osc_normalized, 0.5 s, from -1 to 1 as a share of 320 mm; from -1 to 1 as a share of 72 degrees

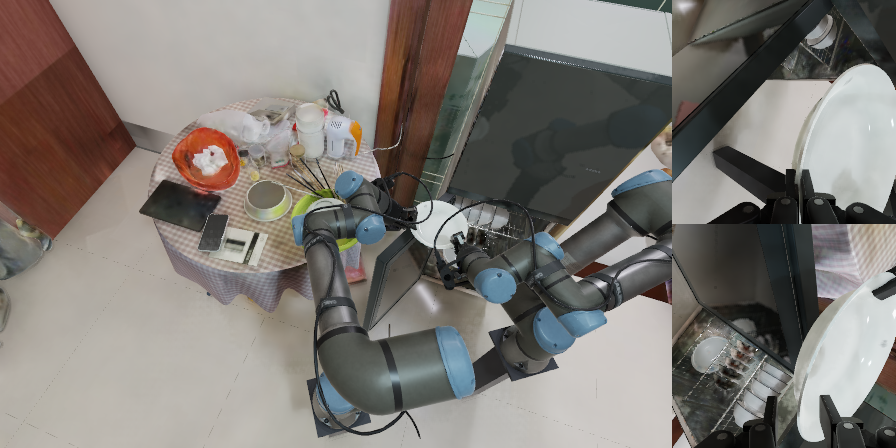R 277 -118 816, 70 -19 -69, 72 24 65, 34. L 381 -21 801, -10 -67 -73, -13 -72 68, 4. Camera -169 366 1786, 53 -14 -84, -25 -97 1

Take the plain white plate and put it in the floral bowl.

[0.037, -0.011, -0.037, -0.008, 0.001, 0.000, 1.00, 0.000, 0.000, 0.000, 0.000, 0.000, 0.000, 1.00]
